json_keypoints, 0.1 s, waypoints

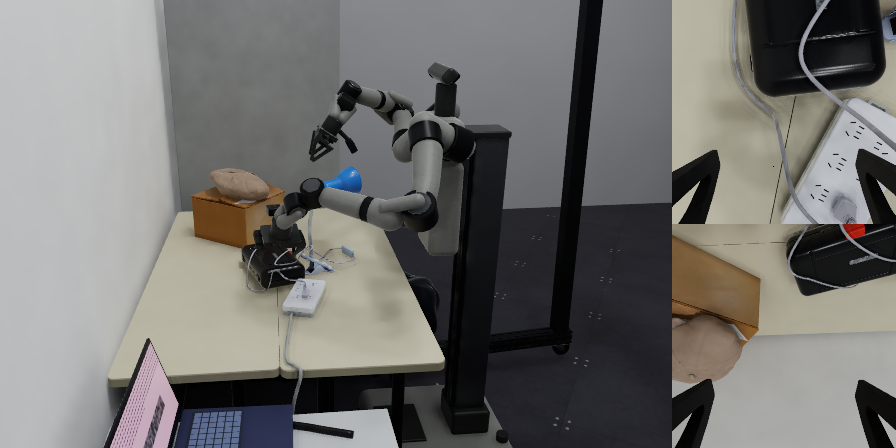R 357 -173 342, 55 1 -83, 3 100 4, 89. L 484 143 135, 12 -43 -90, -98 -20 -4, 89. Camera 499 1796 828, -10 -93 -34, -99 11 0
{"right": {"points": [290.6, -174.1, 441.9, 355.0, -227.1, 339.9, 358.5, -118.2, 343.7]}, "left": {"points": [469.4, 194.0, 243.0, 430.5, 132.1, 133.4, 537.1, 153.6, 137.4]}}

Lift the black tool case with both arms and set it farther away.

{"left": {"points": [472.3, 192.6, 240.9, 434.3, 128.5, 132.3, 539.4, 156.4, 133.5]}}
